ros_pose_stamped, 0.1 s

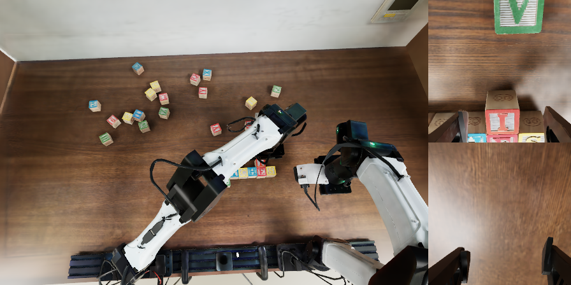R 208 -292 91, -1 0 -100, 100 2 -1, 61. L 304 -135 55, 1 -1 -100, 2 -100 1, 57. Camera 70 25 794, 36 -1 -93, -4 -100 0
right_pose: {position: {x: 0.2077, y: -0.2925, z: 0.0913}, orientation: {x: -0.701, y: -0.713, z: 0.001, w: 0.002}}
right_gripper: {position: 0.0609}
left_pose: {position: {x: 0.3043, y: -0.1350, z: 0.0554}, orientation: {x: 1.000, y: 0.011, z: 0.005, w: 0.006}}
left_gripper: {position: 0.0574}

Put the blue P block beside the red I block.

right_gripper: {position: 0.0620}
left_pose: {position: {x: 0.3072, y: -0.1350, z: 0.0709}, orientation: {x: 1.000, y: 0.017, z: 0.002, w: 0.001}}
left_gripper: {position: 0.0577}
